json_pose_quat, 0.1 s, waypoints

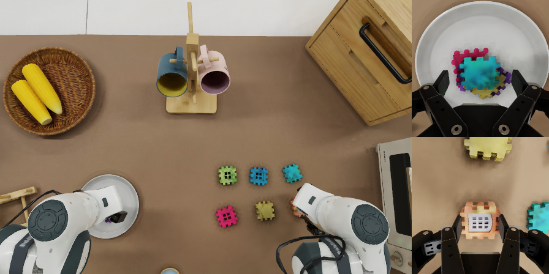R 401 -290 25, 0 2 -100, 98 18 1, 54. L 422 292 42, 0 3 -100, -45 -89 -3, 87. Camera 487 4 911, 15 -1 -99, -2 -100 1
{"right": {"position": [0.401, -0.290, 0.025], "rotation": [0.007, -0.639, -0.769, -0.010], "gripper": 0.054}, "left": {"position": [0.422, 0.292, 0.042], "rotation": [0.014, -0.973, 0.230, 0.002], "gripper": 0.087}}

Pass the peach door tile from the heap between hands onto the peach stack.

{"right": {"rotation": [0.006, -0.639, -0.769, -0.009], "gripper": 0.076}, "left": {"rotation": [0.016, -0.973, 0.230, 0.004], "gripper": 0.042}}
